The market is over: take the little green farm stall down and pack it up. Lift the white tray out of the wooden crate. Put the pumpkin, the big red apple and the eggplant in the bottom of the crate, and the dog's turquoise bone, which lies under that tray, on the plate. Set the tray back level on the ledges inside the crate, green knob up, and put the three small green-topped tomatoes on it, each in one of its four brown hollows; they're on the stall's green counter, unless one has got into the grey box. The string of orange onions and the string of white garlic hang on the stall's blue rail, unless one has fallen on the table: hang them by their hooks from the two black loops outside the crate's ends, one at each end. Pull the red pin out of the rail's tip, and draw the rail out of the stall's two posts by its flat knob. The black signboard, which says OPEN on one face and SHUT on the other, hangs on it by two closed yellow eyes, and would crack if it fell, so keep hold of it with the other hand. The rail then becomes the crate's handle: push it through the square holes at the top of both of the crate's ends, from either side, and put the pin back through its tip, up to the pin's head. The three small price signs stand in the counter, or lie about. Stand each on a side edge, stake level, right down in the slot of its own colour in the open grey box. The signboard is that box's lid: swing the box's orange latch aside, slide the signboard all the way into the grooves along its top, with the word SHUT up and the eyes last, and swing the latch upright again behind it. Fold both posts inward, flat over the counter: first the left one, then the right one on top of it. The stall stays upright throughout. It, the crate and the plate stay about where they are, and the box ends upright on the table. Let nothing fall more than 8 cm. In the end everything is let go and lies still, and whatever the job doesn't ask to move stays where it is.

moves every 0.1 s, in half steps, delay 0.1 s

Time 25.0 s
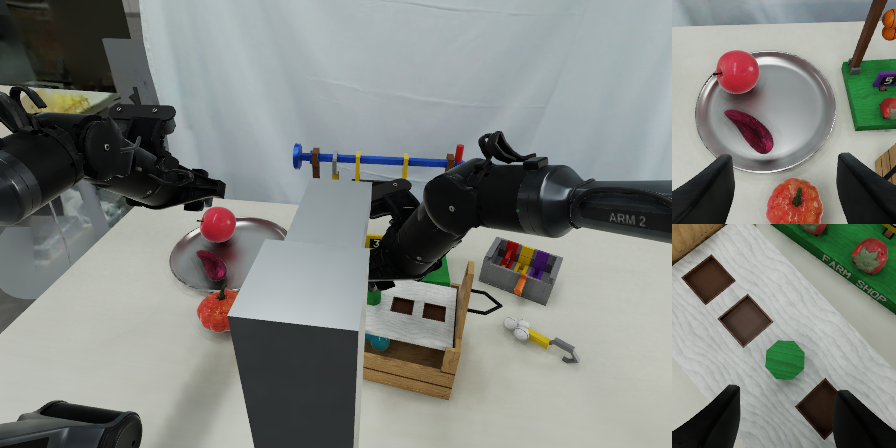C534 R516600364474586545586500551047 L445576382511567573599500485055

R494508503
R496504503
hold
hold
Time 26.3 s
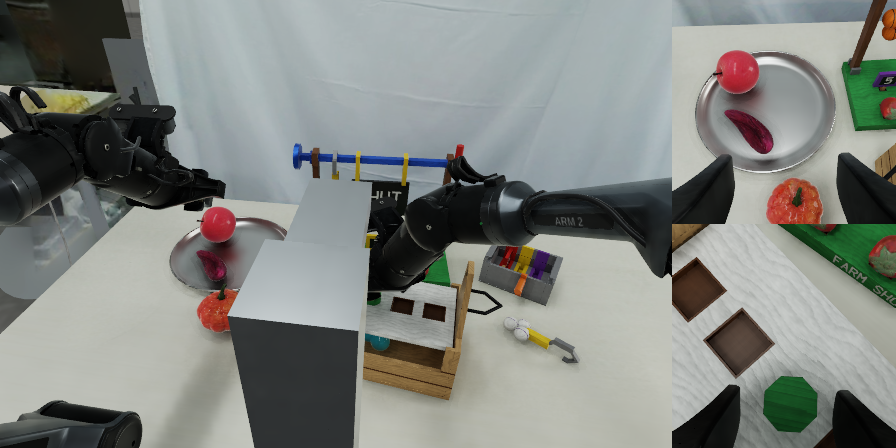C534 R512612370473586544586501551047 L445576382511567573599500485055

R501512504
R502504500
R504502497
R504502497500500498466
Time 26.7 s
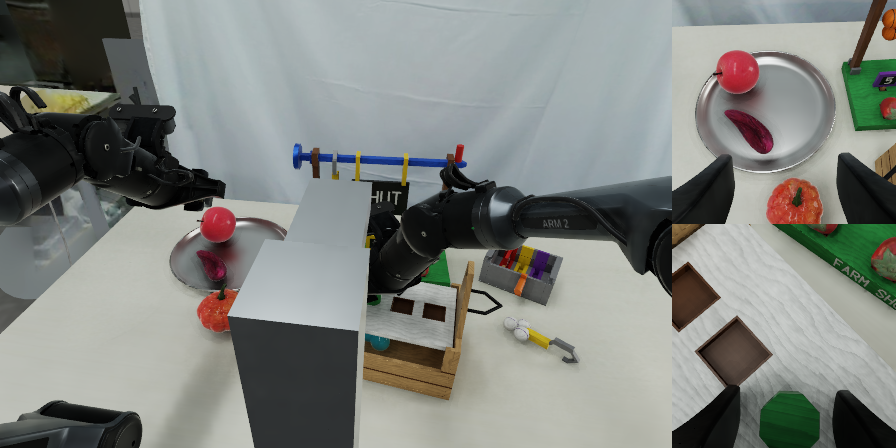C534 R512613371472585545586502550047 L445576382511567573599500485055

R504502497500500498466
R502502498500500498479
R502502498500500498488
R501502496500500498488
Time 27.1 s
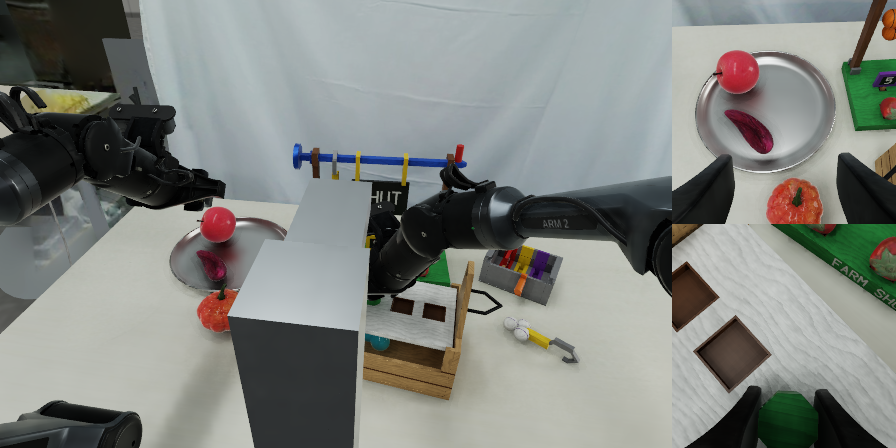C534 R512613371473585545587501550026 L445576382511567573599500485055

R502502498500498498488
hold
hold
hold
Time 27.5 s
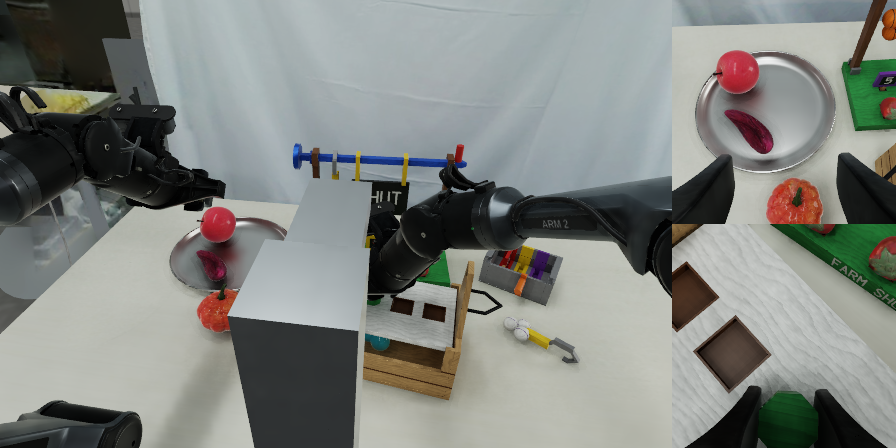C534 R512613371473585545587501550026 L445576382511567573599500485055

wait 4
R502480498
R502458498
R502436498
R498418500
R496408501
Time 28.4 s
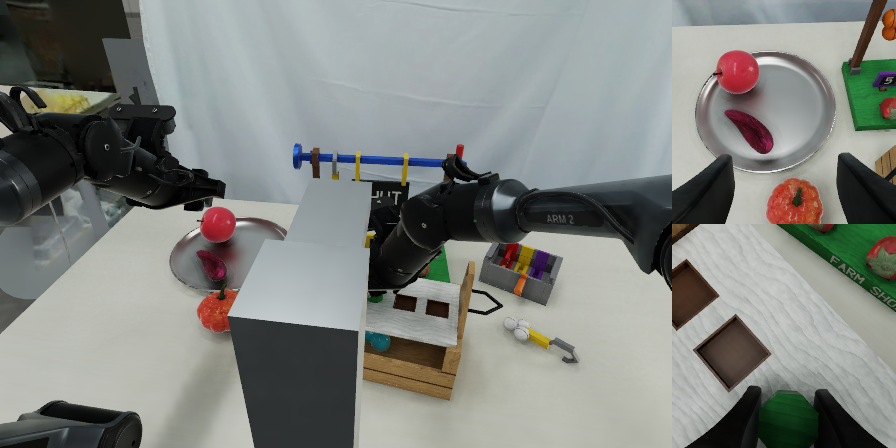C534 R513609370475587543586500551026 L445576382511567573599500485055

R496408503503504506490
R497412505503504506490
R497416505503504506490
R497420505503504508490
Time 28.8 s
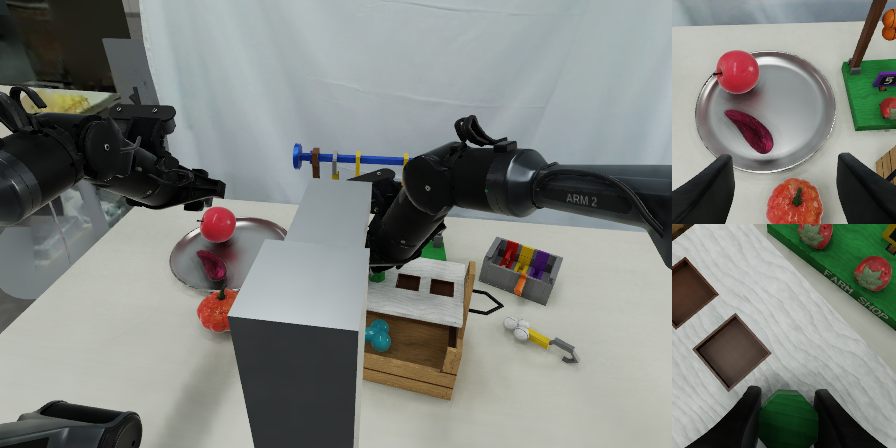C534 R513599370475587542585499552026 L445576382511567573599500485055

R497422505503506508490
R497428506505506507490
R497432506505506509490
R497436506505504509490
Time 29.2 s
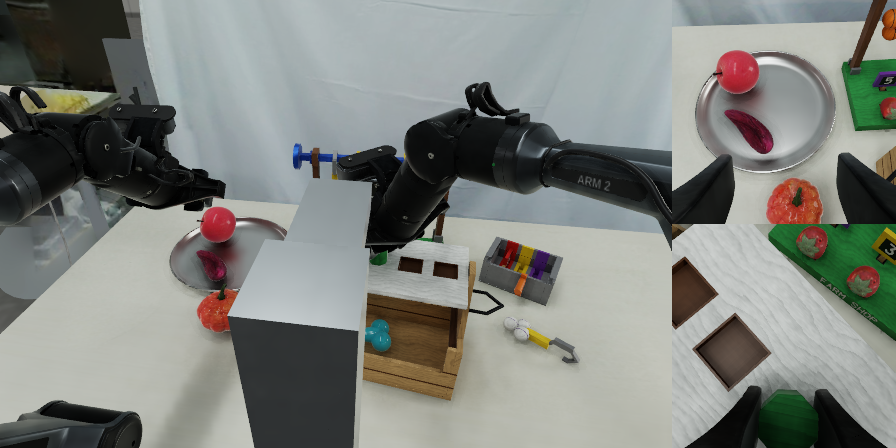C534 R513591370476588541585499552026 L445576382511567573599500485055

R495440507505504509490
R510444513505512507490
R525448519505520507490
R555448531505532507490
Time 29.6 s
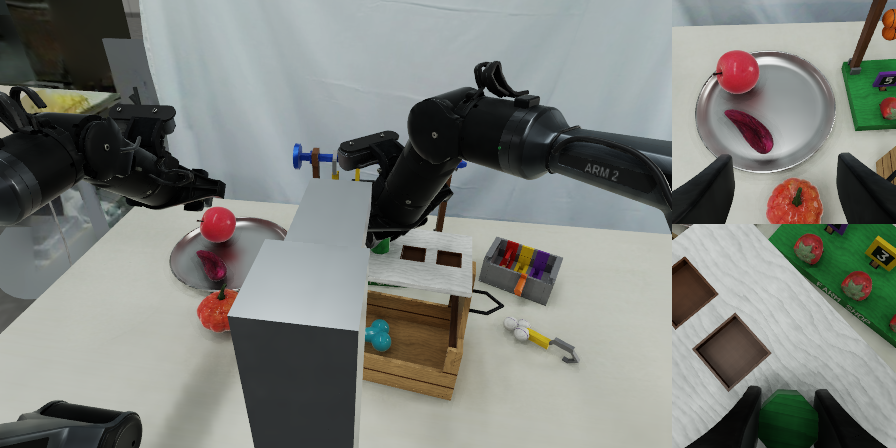C534 R515586370477588541586499551026 L445576382511567573599500485055

R579446541507540509490
R618446550509550509490
R645448552509554507490
R663454550509556507490
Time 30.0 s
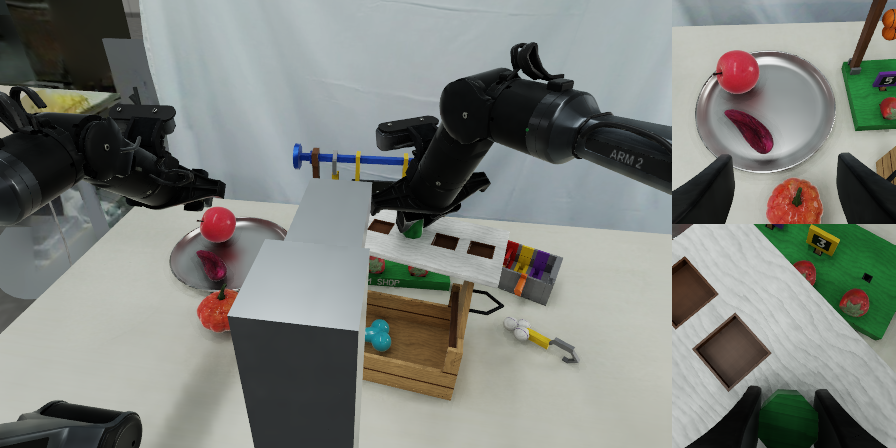C534 R529583375485588545594499533026 L445576382511567573599500485055

R670462545509554505490
R671466539511552505490
R672470532509550505490
R669474527508548503490
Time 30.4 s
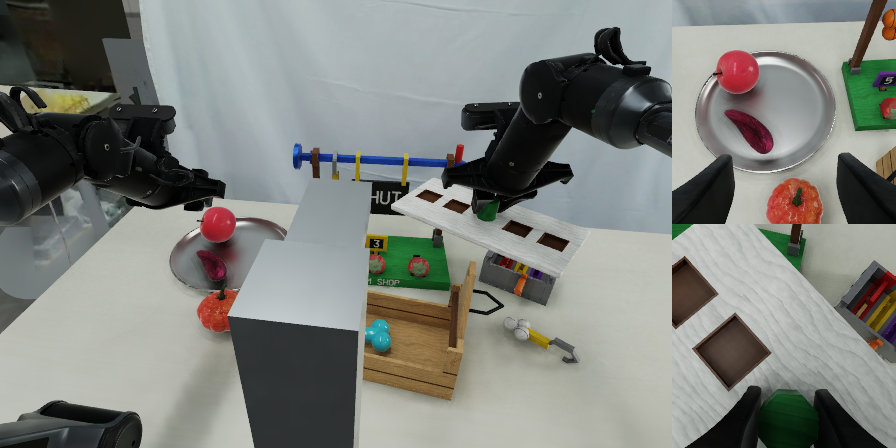C534 R562581382500588548600499501026 L445576382511567573599500485055

R665476523510544503490
R640480519510536503490
R620480518510530503490
R586478520510522503490
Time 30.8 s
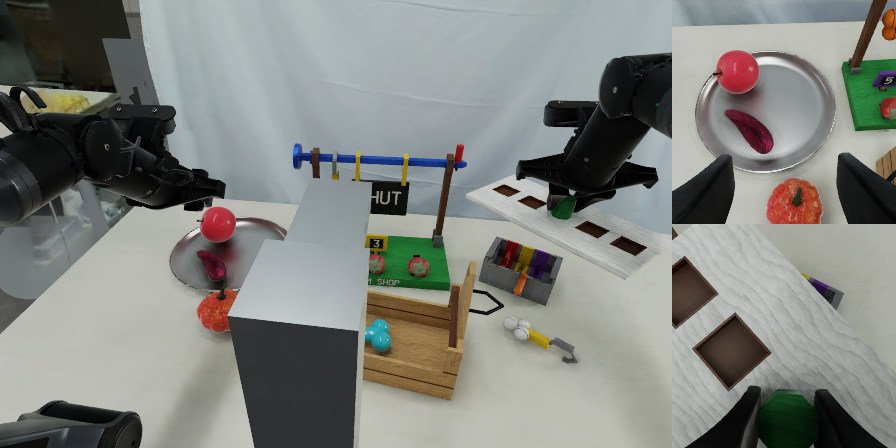C534 R585581383510588546598498482026 L445576382511567573599500485055

R559476520513518504490
R531474520513510504490
R513474518513506504490
R503472518512504502490
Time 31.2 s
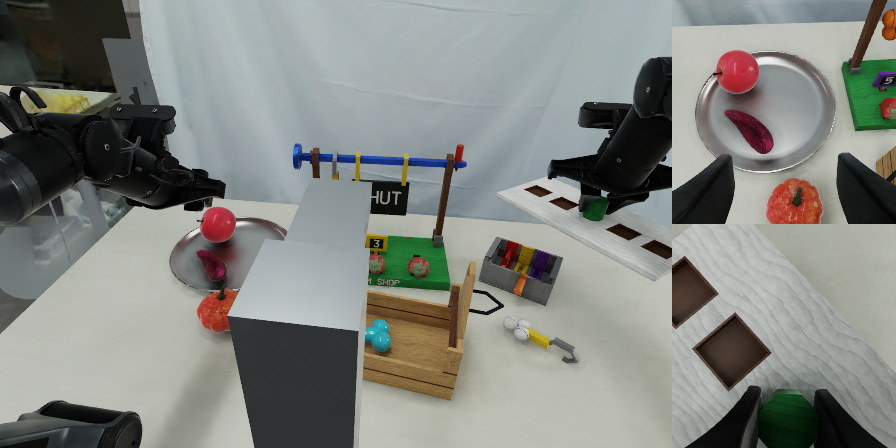C534 R595582383513588545597498475026 L445576382511567573599500485055

R499472518512504502490
R499472518512506502490
R499474518512506502490
R498478514510504503490
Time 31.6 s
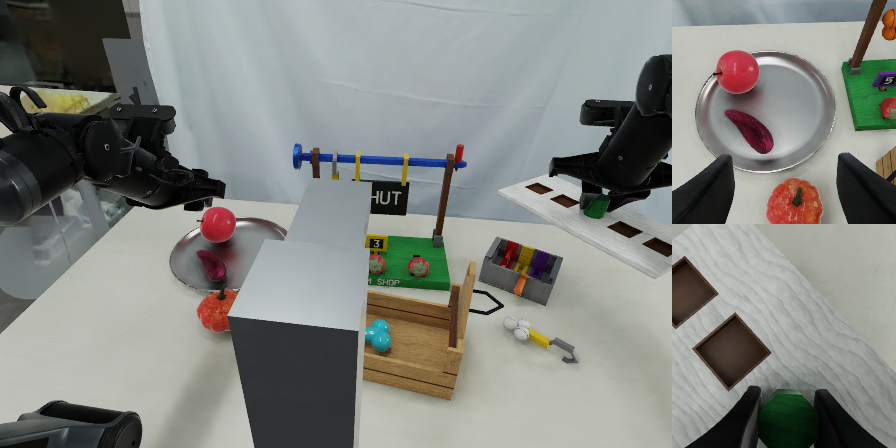C534 R595581384513588546597499475026 L445576382511567573599500485055

R497486510508502501490
R499490504
R498494502
hold
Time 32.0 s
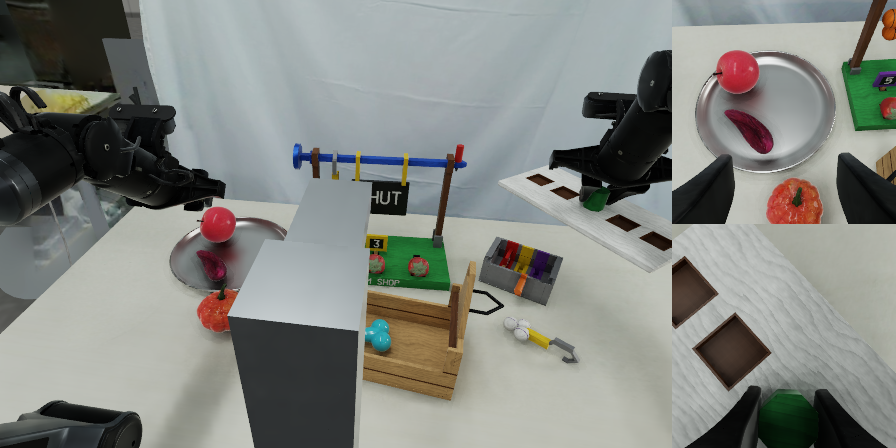C534 R595579385514586549596500473026 L445577382511567573599500485055

hold
hold
L528504500495516505491
L557508502487532510491
L599514502480558519495
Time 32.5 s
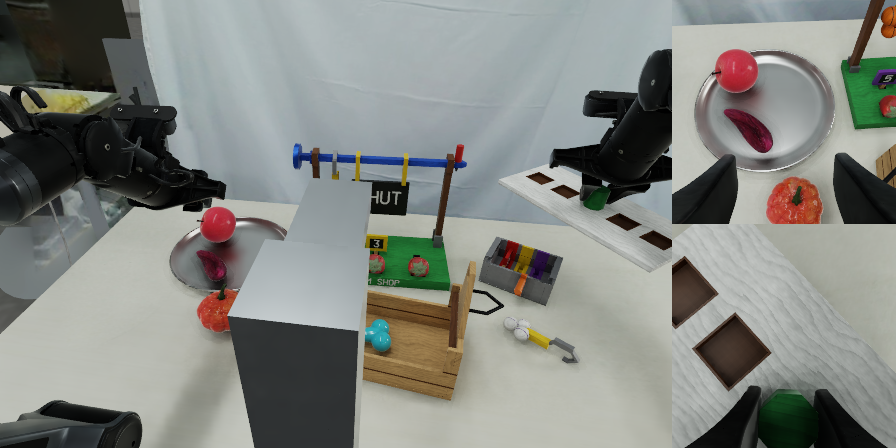C534 R595578385514586550596500473026 L447577382512569572598501482049

L633514501477576523500
L651522497480588529500
L654528492482594533500
L646538490489594536500
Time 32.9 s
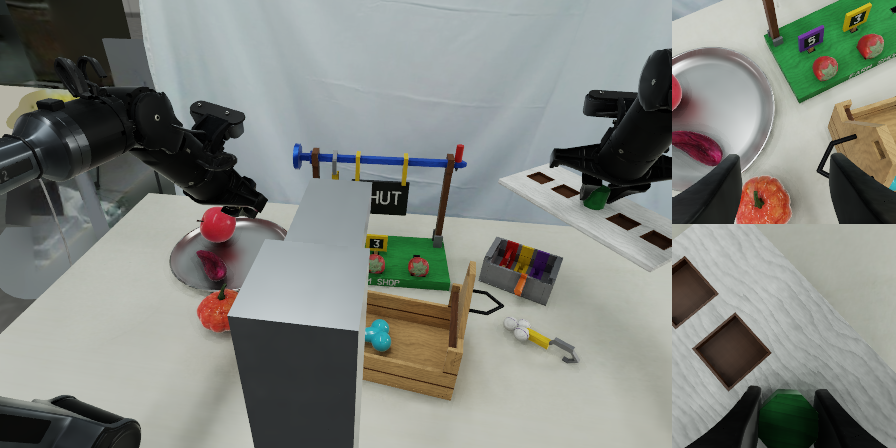C534 R595578385514586550596500473026 L470581383529581551578511438047

L636548487491594538500
L617562482493590537500
L604572477493586537500
L583576472490570532500
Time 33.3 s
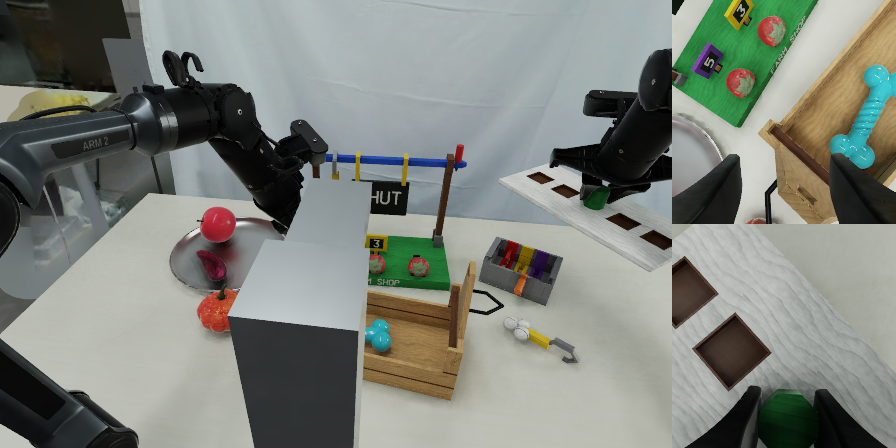C534 R595578385514586550596500473026 L488590381532589532539518410047

L565576471487554526500
L546572471485536520500
L536568471484528516500
L530568470484520514500
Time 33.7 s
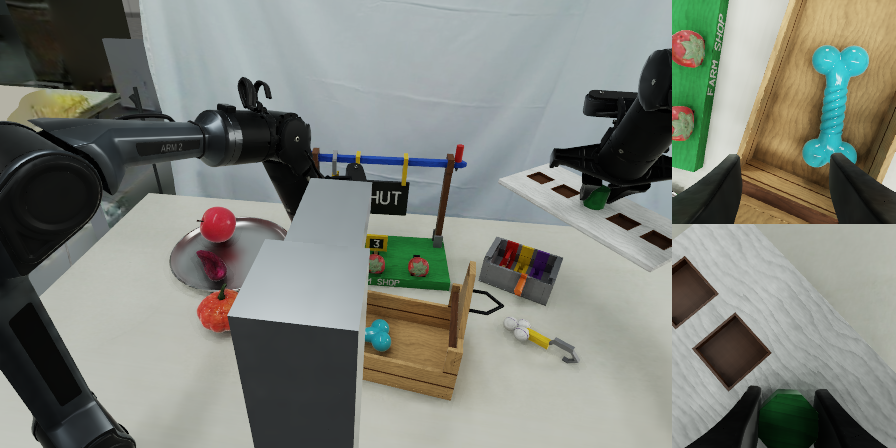C534 R595578385514586550596500473026 L498605376524596514507513401047

L526570470482514513500
L522576467481510511500
L519580465479506511500
L516570471487504506500
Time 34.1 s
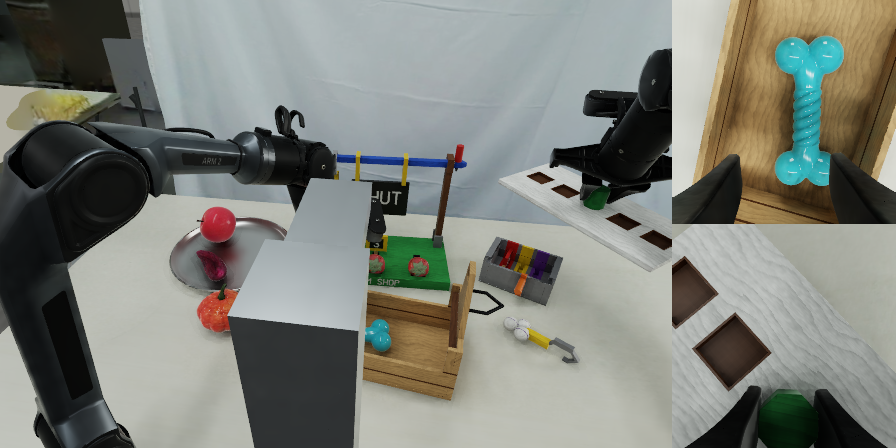C534 R595578385514586550596500473026 L501615373518598504501504400047

L516558484492502501500
L513536494
L512518496
L510506497
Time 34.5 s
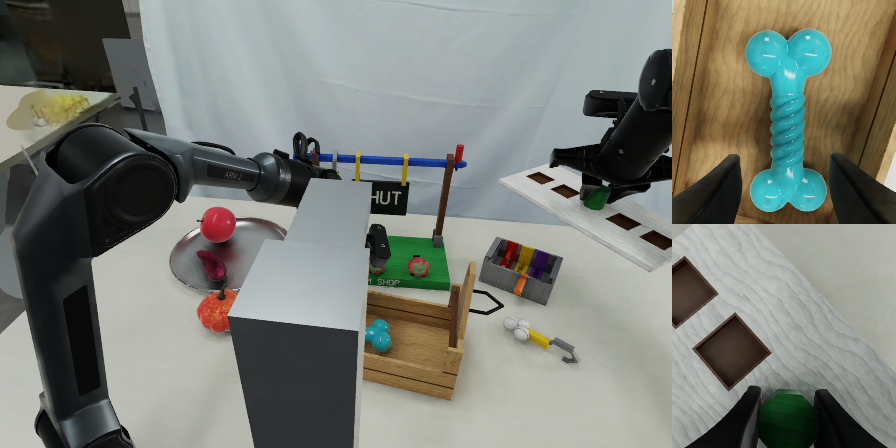C534 R595578385514586550596500473026 L502623370516599500500500400047

L509504495
L507504495
L507504495
L507504495
L504502497
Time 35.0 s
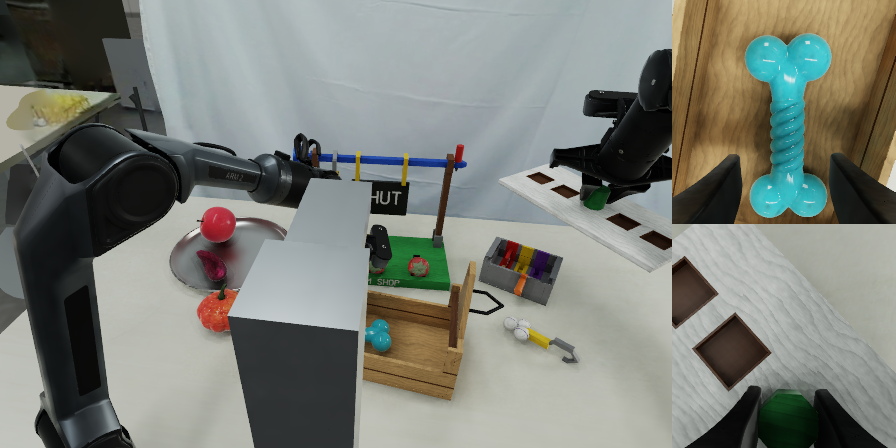C534 R595578385514586550596500473026 L503624370517599499500499400047

hold
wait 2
L504520499
L508540499
L512556498
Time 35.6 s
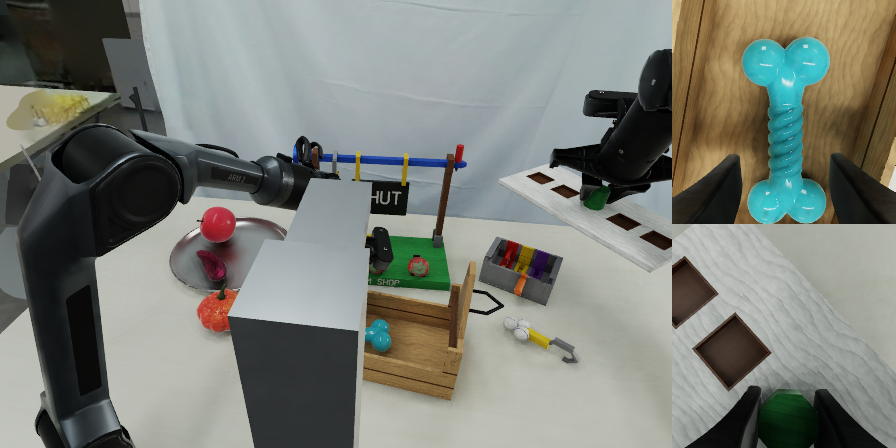C534 R595578385514586550596500473026 L503626370517599499499499400047

L512562498
L512554500502502500500
L510544503
L506524503
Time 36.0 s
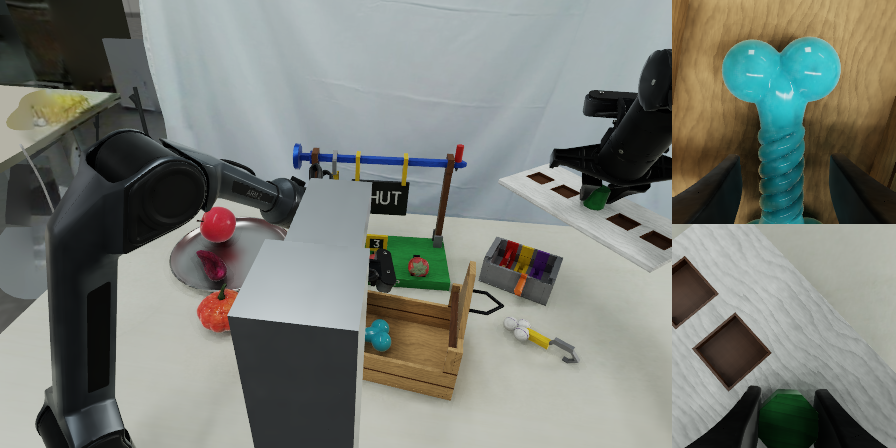C534 R595578385514586550596500473026 L505635369516599499499499400047

L504508501
hold
hold
L500498500500500500465
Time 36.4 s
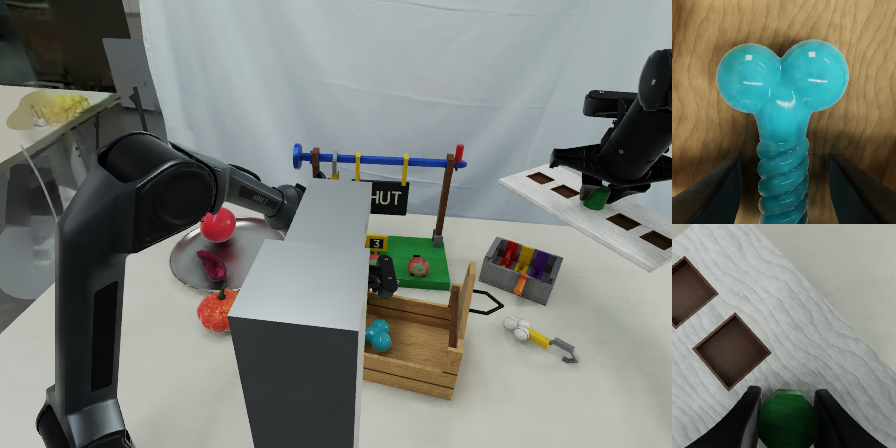C534 R595578385514586550596500473026 L506637369517599499498500400047

L500498500500500500465
L500500500500500500479
L500500500500500500487
L500498500500500500487
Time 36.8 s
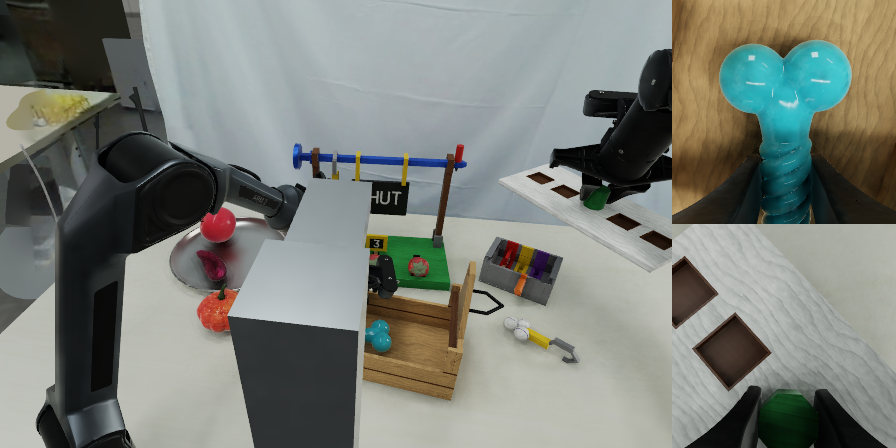C534 R595578385514586550596500473026 L506637370517599499498500400025

L500498500500500500487
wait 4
L500470500
L500440500
L501420504502498498490
L501412510
L511412535505480491490
L520414558508466487490
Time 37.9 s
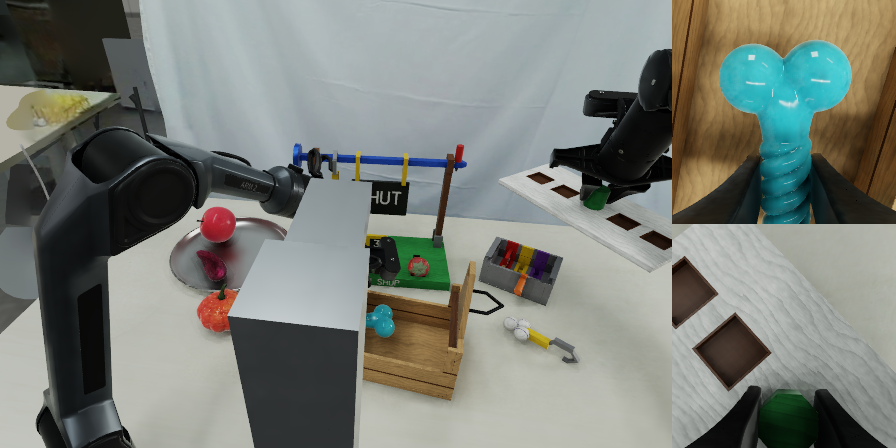C534 R595578385514586550596500473026 L507627370518598499499499400025

L517406593509446481490
L506398618511432478490
L487408621509432481490
L471426613506438485490
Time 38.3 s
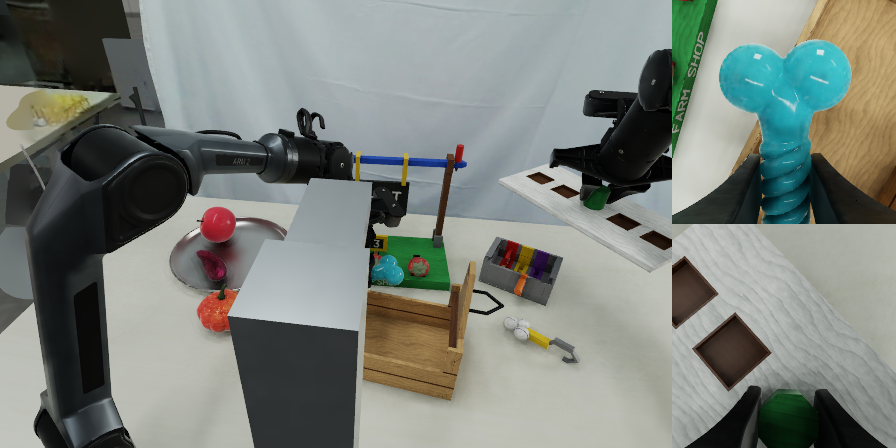C534 R595578385514586550596500473026 L510611386528595513532503405025

L454452601501442490490
L441466599499444492490
L428476591495438493490
L417482586491434493490
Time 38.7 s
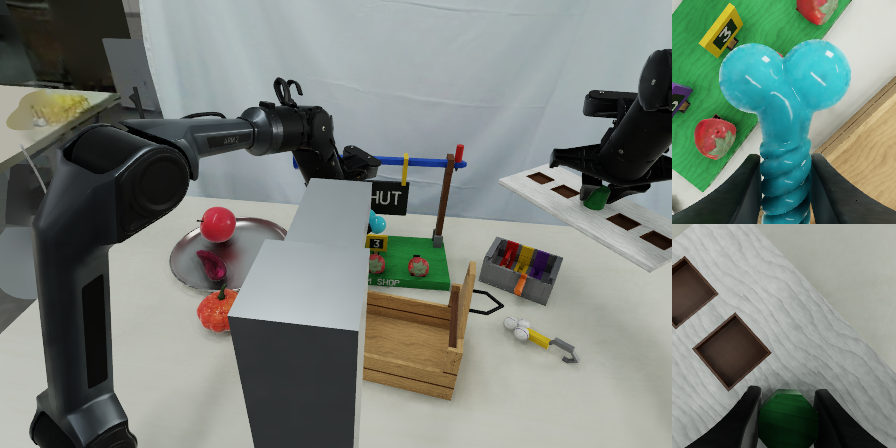C534 R595578385514586550596500473026 L503605399528594520557500418025

L401492583484420490490
L388498580480408489490
L387506572478406489490
L392512566480410489490
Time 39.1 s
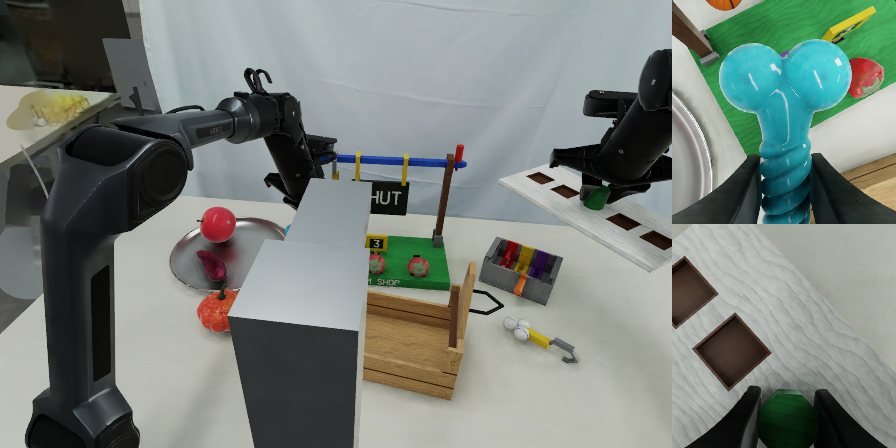C534 R595578385514586550596500473026 L486606413522595522590489458025

L410514553485426492490
L427516543489438493490
L444514534492454497490
L456512528494464499490
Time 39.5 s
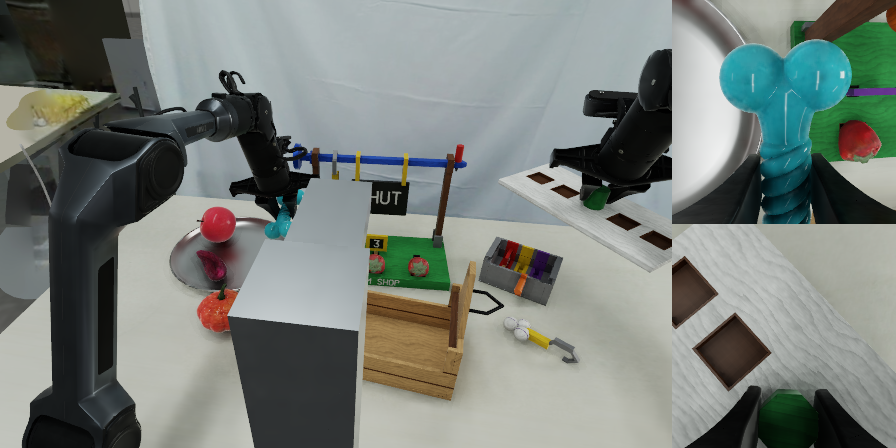C534 R595578385514586550596500473026 L473610420517596521599484496025

L463512527496472501490
L465512525498478500490
L467514525498482502490
L467514525499484504490
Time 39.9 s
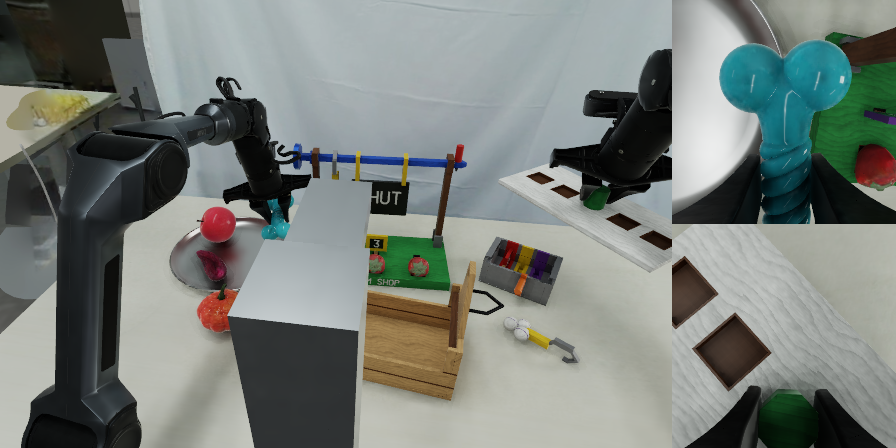C534 R595578385514586550596500473026 L470614422515597519598483508025

L467518527499488508490
L465522527499490510490
L456536530498494514490
L448548534499496518490
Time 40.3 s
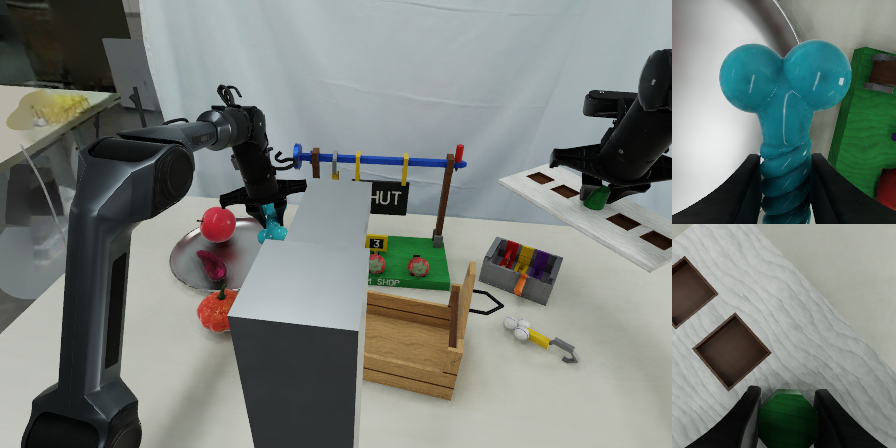C534 R595578385514586550596500473026 L466619426510598518598487513025

L448554534499500522490
L450554531499502522490
L463558527502502516490
L477560523505500507490
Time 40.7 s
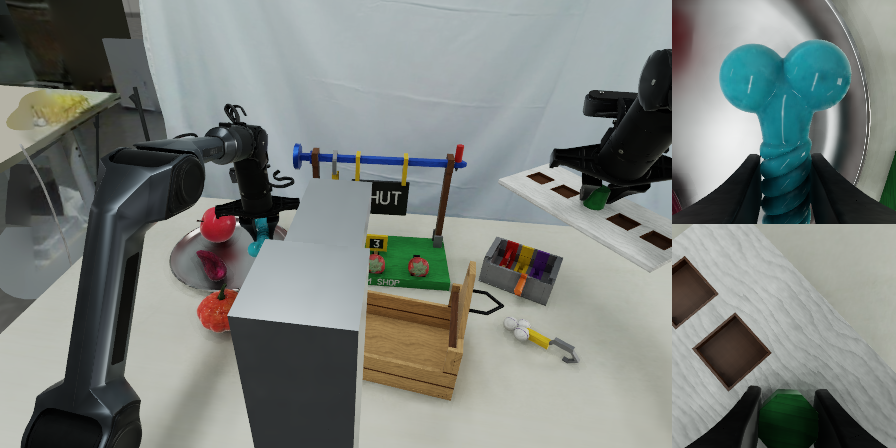C534 R595578385514586550596500473026 L460630428500599514599498512025

L485550520506500503490
L488542514
L490522512
L490506512
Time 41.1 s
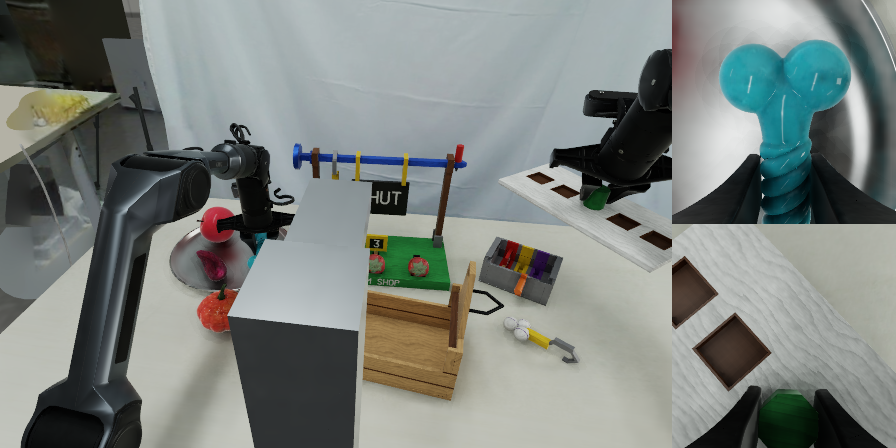C534 R595578385514586550596500473026 L459638429500599514599499512025

L490496512505498503517
L487494510505498503517
L487494510505498503512
L491496509
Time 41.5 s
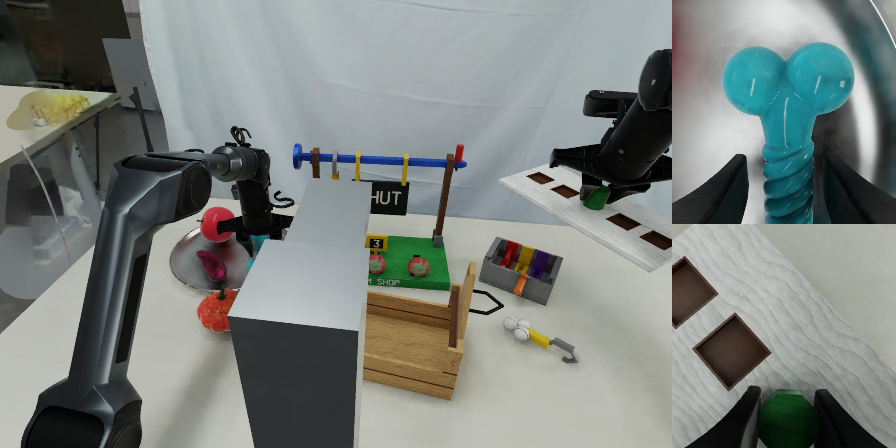C534 R595578385514586550596500473026 L459639430498599515599500512041

L495496507
L497496505
L498496502
hold
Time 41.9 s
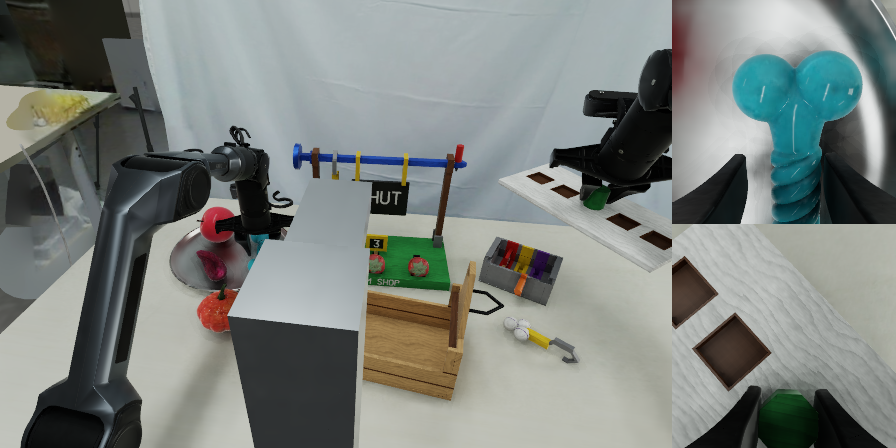C534 R595578385514586550596500473026 L458638430498599516599500512041

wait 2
L504478497
L505456493502502500500
L506438487
L503430481
L486444470494494501500
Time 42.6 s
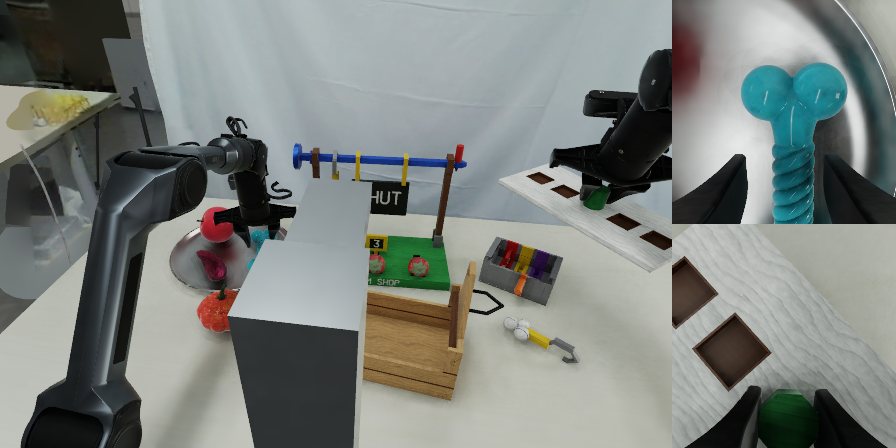C534 R595578385514586550596500473026 L458630431498598519599499513041

L470460462490488501500
L441470442490470499500
L416476423492456497500
L410482420494452499500
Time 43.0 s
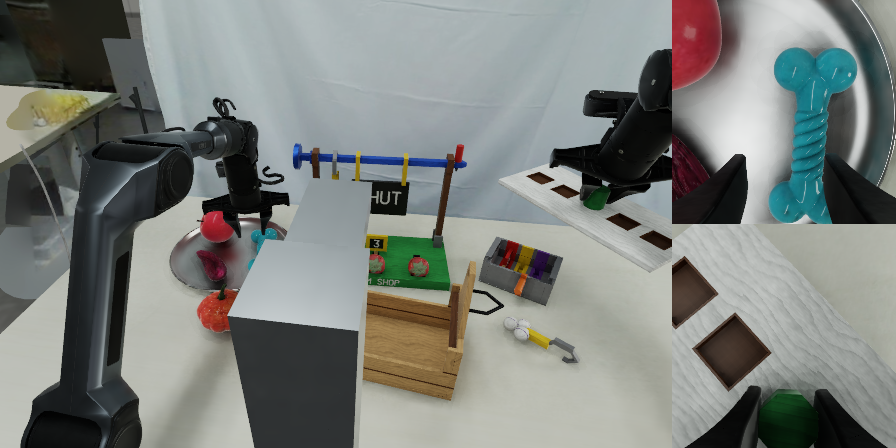C534 R595578385514586550596500473026 L453623425497599517598499522041

L415484429500454498500
L436494448500466500525
L454504462500476502525
L475520479498488502513
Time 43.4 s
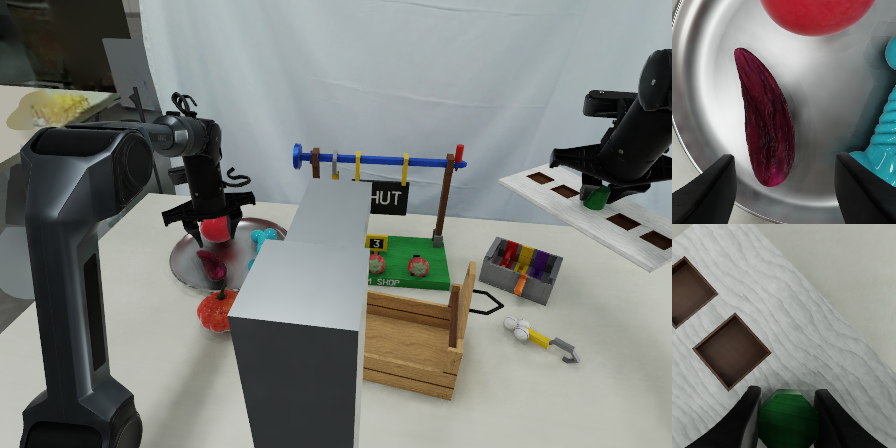C534 R595578385514586550596500473026 L439620415493599515589499545059

L488534490
L495528495
L499522494
L499518492
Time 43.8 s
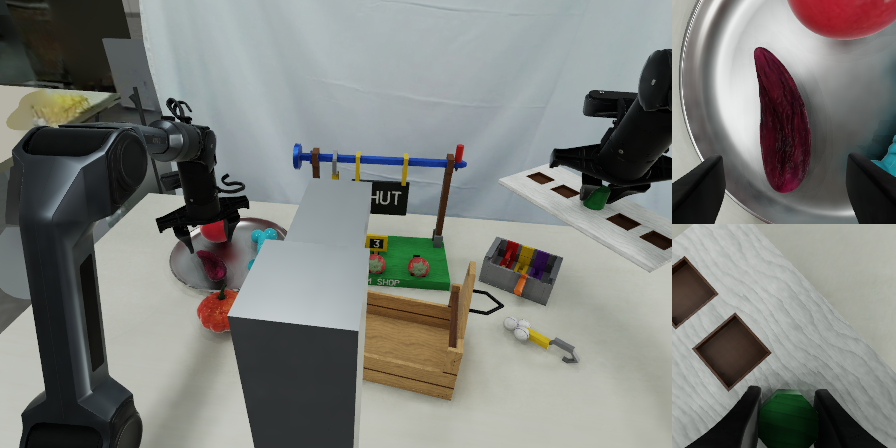C534 R595578385514586550596500473026 L437622414492598517587499549065

L501516490
L501516490
L501516490
L499514492
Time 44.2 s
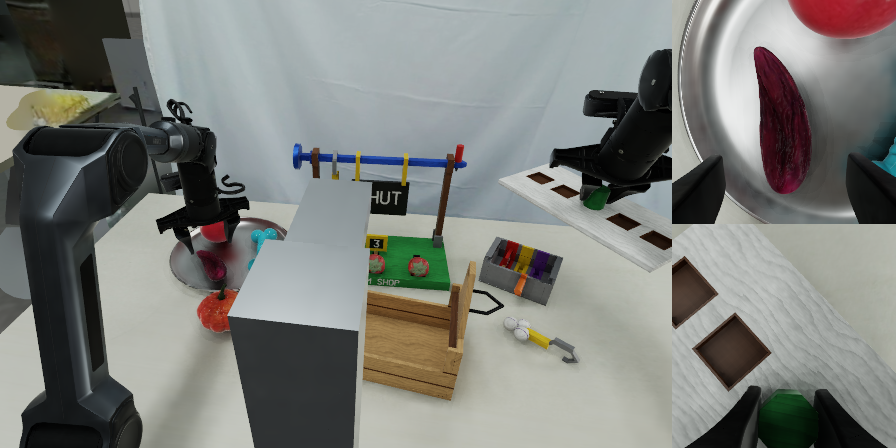C534 R595578385514586550596500473026 L437622414492598516587499549065

L499508494
L500504498
hold
hold
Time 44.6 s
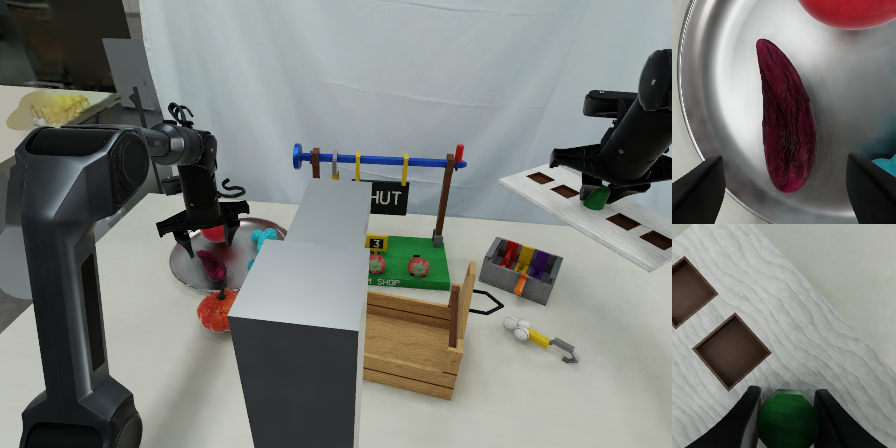C534 R595578385514586550596500473026 L437624413492599515587500549065

L504522501500504500500
L506544503500506500500
L503564506
L497572508
L497560510
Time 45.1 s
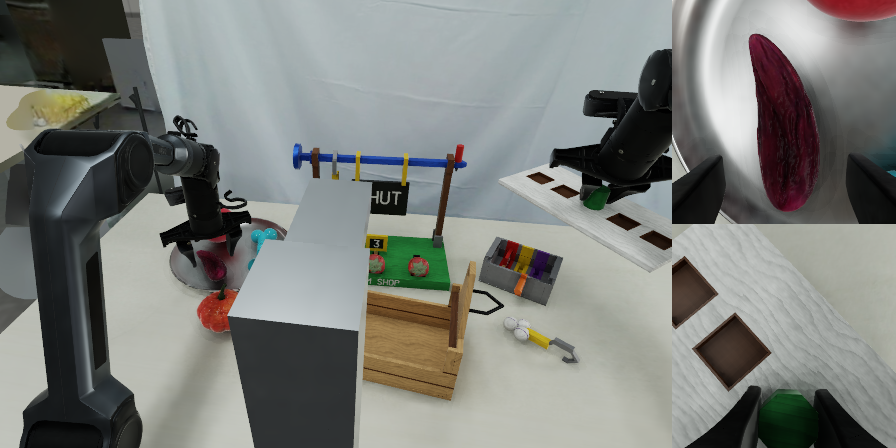C534 R595578385514586550596500473026 L437631413492599514588500548065

L497550510
L497526506
L497510505
L498502502
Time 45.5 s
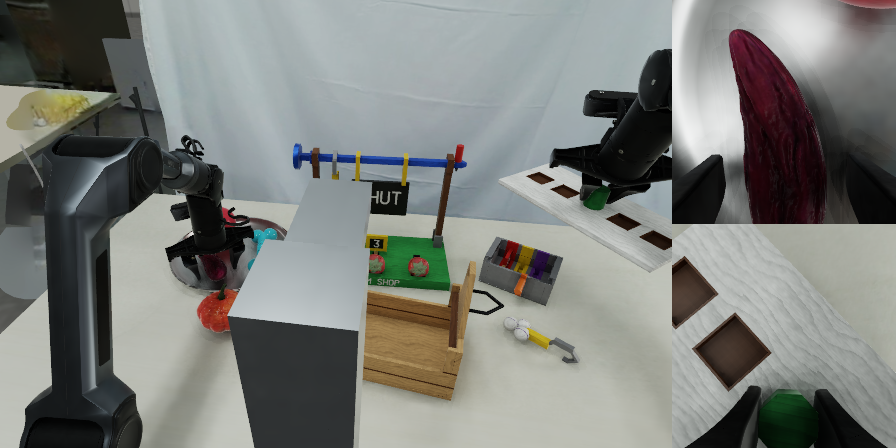C534 R595578385514586550596500473026 L437639414492599514589500547065

hold
L500500500500500500462
L500500500500500500462
L500500500500500500476
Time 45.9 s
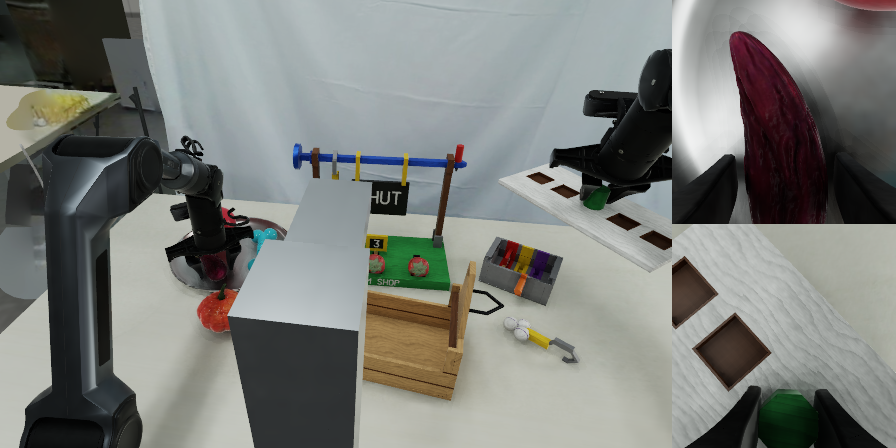C534 R595578385514586550596500473026 L437639415492599515588500547046

L500500500500500500488
L500500500500500500490
L500500500500500500490
L500500500500500500490
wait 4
L502476500
L504454499
L522442495500506498490
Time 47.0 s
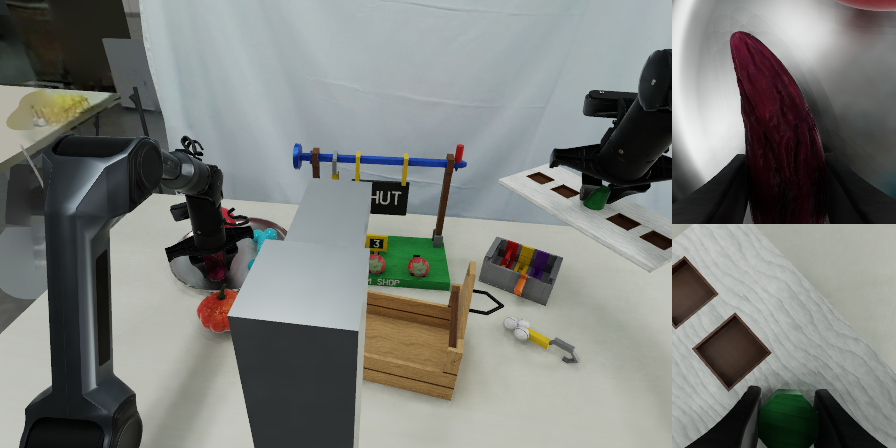C534 R595578385514586550596500473026 L437638415492599515588500547039

L538434495499508496490
L579426487500520498490
L614420480500530500490
L641410472503540504490
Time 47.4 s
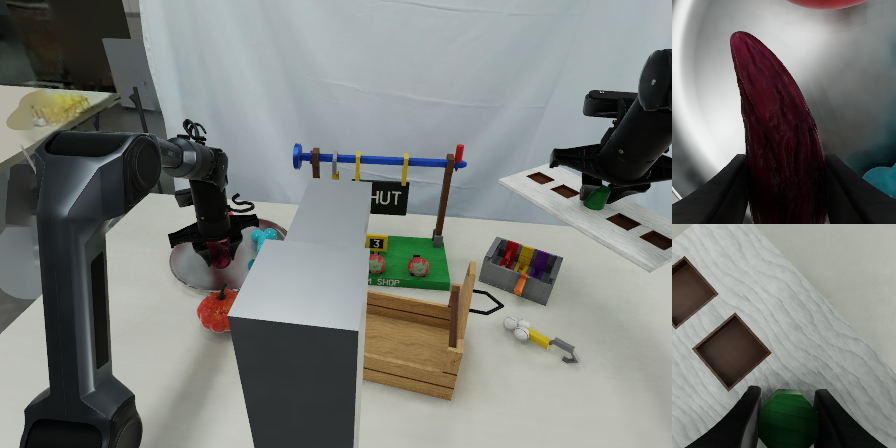C534 R595578385514586550596500473026 L445628413493599515592501539039

L651406467507546507490
L654404462514548510490
L652406460520550511490
L647416453522550513490
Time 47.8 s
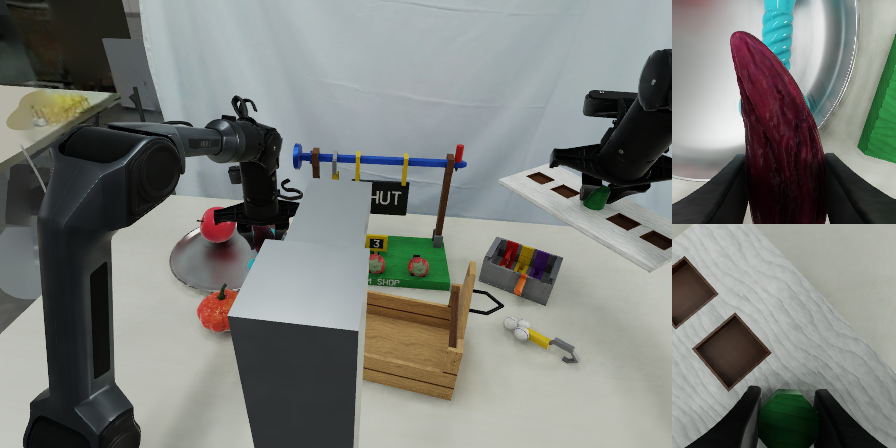C534 R595578385514586550596500473026 L468617409494598521599503515039

L644424445524550513490
L630440431518546512490
L616454421514542510490
L590472423507530507490
